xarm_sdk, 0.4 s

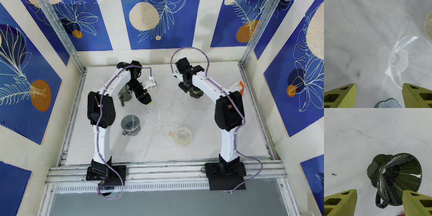R 459 -152 148, 48 -13 -87, 57 -70 43, 46. L 364 85 138, -18 -47 -87, -87 -33 36, 47. Camera -187 -2 971, 51 1 -86, -2 -100 -3
right.set_servo_cartesian([459.1, -151.9, 147.7, 153.9, -15.2, 46.6])
right.set_gripper_position(422)
left.set_servo_cartesian([364.0, 85.2, 138.0, 157.6, -20.6, -61.2])
left.set_gripper_position(427)

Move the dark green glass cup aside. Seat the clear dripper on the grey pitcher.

right.set_servo_cartesian([438.6, -171.4, 139.7, 155.2, -9.9, 47.9])
right.set_gripper_position(427)
left.set_servo_cartesian([348.3, 81.4, 142.0, 153.4, -19.8, -61.5])
left.set_gripper_position(430)
